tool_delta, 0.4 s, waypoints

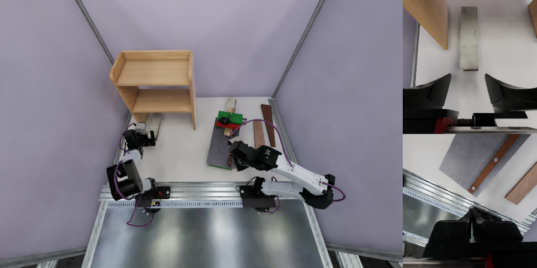R 171 771 284, -24 88 42, 90 3 44, 0. L -362 888 513, 6 51 86, 100 -1 -7, 86. Camera 964, -1 85 52, 100 1 0

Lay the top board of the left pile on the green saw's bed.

L514498525502503499501
